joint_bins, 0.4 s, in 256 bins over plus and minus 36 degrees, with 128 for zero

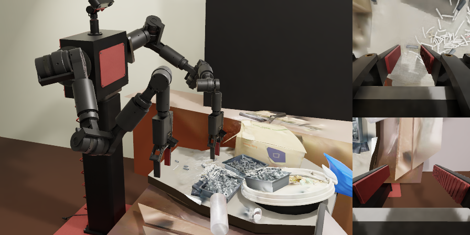R joints -71 62 126 -111 44 143 16, 433 -435 217, -2 1 -100, -1 -100 -1, 86. L joints 27 81 -32 -65 -60 86 -57, 477 154 30, 0 1 -100, -20 -98 -1, 44. Camera 937 -1676 912, -32 88 -34, 94 34 0

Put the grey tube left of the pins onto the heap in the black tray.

128 128 128 128 128 128 128 255 129 127 130 129 128 127 137 119
